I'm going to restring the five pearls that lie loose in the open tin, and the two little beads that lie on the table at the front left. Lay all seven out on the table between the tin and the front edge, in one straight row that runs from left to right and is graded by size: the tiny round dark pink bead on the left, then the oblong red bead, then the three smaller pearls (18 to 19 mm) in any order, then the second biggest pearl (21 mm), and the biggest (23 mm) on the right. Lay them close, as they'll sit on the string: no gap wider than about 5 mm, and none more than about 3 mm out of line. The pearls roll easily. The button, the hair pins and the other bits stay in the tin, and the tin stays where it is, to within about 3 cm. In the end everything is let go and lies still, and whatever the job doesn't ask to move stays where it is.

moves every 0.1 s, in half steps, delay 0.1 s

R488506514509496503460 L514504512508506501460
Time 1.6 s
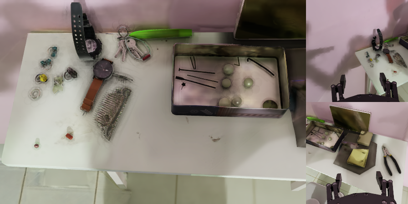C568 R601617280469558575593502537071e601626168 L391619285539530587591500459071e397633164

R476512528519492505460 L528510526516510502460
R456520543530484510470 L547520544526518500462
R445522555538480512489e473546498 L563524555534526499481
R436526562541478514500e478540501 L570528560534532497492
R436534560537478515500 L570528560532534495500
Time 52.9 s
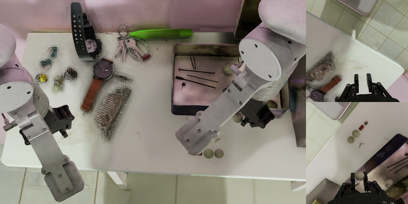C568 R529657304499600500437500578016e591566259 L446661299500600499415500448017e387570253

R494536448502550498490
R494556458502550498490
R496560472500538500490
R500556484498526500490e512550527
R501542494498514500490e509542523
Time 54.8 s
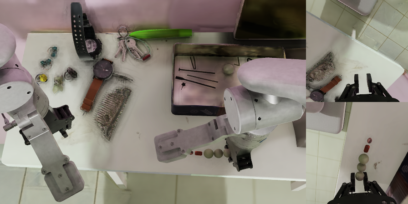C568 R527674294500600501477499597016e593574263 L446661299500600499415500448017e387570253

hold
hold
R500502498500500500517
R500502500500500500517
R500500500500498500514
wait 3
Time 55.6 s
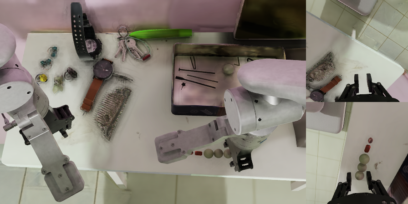C568 R527675294500600501477499597031e593573263 L446661299500600499415500448017e387570253

hold
R500478500
R500456500500494500500
R499428522500474500500
R501412544502456502500
R503434572504450499500
R504462582504450499500
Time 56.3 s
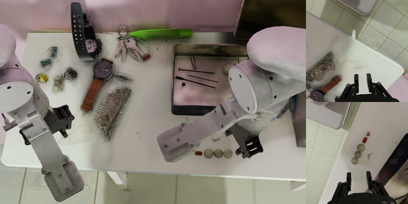C568 R527661298499600499455500589031e592567260 L446661299500600499415500448017e387570253

R504486582502450500500
R504498580500450500500
R504504578500448500500
R502504579500448500500
R502504583498448500500e455514539
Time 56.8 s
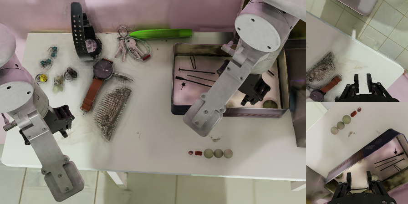C568 R528657319499600501418499558031e585568266 L446661299500600499415500448017e387570253

R501504587498448500500e448516542
R502522581502454498500
R500540571500460498500
R498546539498476500500
R496544515498490500500
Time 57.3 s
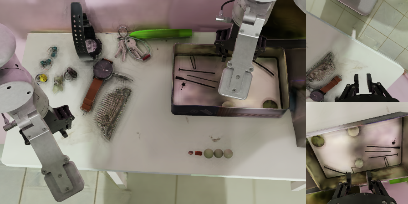C568 R529661338500600501402500520031e575574275 L446661299500600499415500448017e387570253

R496526501e489504506
R498510500e492496501
R500500502
hold
hold
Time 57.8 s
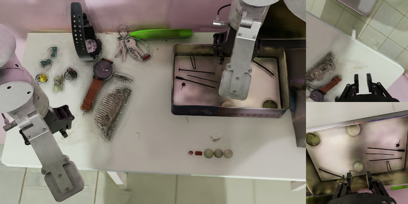C568 R529666339500600500401500517031e573576277 L446661299500600499415500448017e387570253

hold
R498508500
R498514498
R499524496
R499532494
R501532496
R501528496
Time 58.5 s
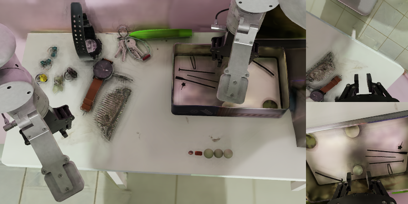C568 R529670339500600500401499517031e573578278 L446661299500600499415500448017e387570253

R500522498
R500518498
R500512498500500500469
R502508498500500500469
R502506498500500500481
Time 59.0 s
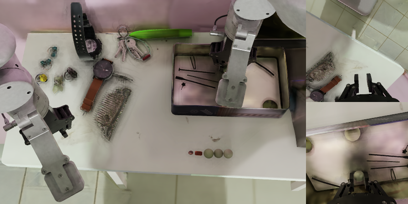C568 R528674339499600500401499517020e573580278 L446661299500600499415500448017e387570253

R502504498500500500482
R502504498500500500482
R502504498500500500482
R502504498
R502504498
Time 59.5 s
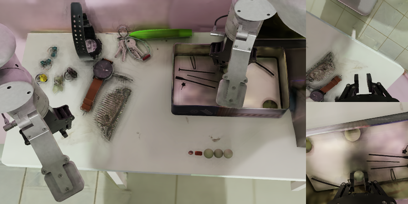C568 R528674339499600501401499516019e574579278 L446661299500600499415500448017e387570253

R502504498
R502504498
R502482498
R502458498
R500422488500514500490
R500400476500526500490
R503422449502540500490
R505456424504550499490
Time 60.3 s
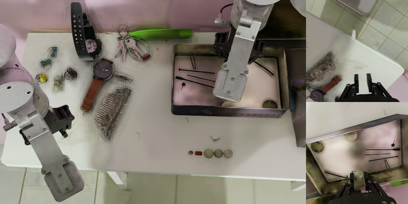C568 R529660334499600499405500530019e576572273 L446661299500600499415500448017e387570253

R511484409502552500490
R509490414500554500490
R508494418500554500490
R508496420500552500490
R508502416500552500490e546498459
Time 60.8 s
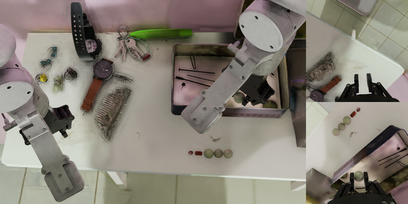C568 R530656313500600500431500572019e586564262 L446661299500600499415500448017e387570253

R508506416502554500490e547508463
R502532421500554502490
R504556429500552502490
R505566451498538500490
R504564471496526501490e522556525
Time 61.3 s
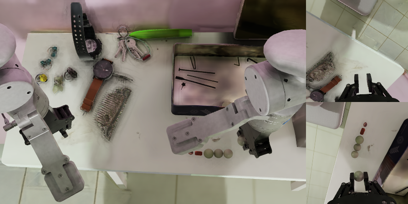C568 R532664296500600502472498596019e594566256 L446661299500600499415500448017e387570253

R500550488498514500490e516550524
R497540490
R499520494
R499506496
hold
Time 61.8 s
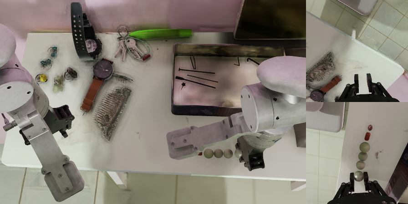C568 R532673294500600501480499598019e597573259 L446661299500600499415500448017e387570253

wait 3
R500506498
R498508498
R500508498
R498506498
hold
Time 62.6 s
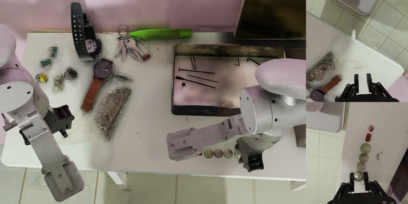C568 R532674293500600501480499598019e597574260 L446661299500600499415500448017e387570253

hold
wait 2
R500500500500500500516
R500500500500500500516
R500500500500500500514
hold
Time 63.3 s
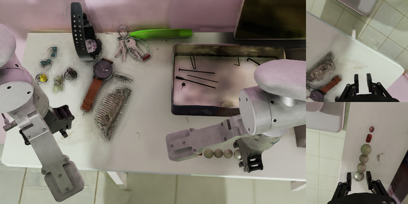C568 R531674293500600501480499598032e597574260 L446661299500600499415500448017e387570253

hold
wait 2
R500480500
R500460502
R497432523500490500500
R494414539502480500500
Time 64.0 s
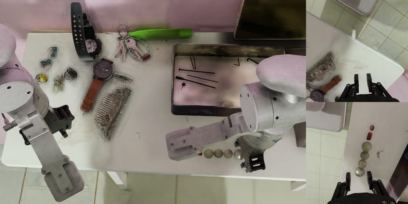C568 R531669293500600499479501598034e596572259 L446661299500600499415500448017e387570253

R489432576506476499500e473474506
R482458598504474501500e460490530
R483486591500480500500
R485498579500484498500
R490508556500490500500
